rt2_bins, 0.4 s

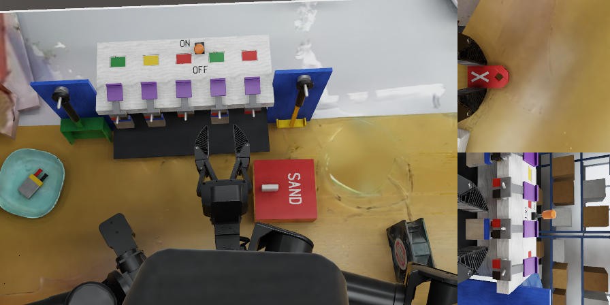R 392 3 194, 98 2 -21, 1 -100 -1, 45. L 130 143 13, 0 0 -100, 50 -87 0, 29. Camera 96 1 1104, 27 -1 -96, -4 -100 0

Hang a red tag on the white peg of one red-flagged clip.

0 128 128 128 128 128 128 145 128 128 156 128 128 128 255
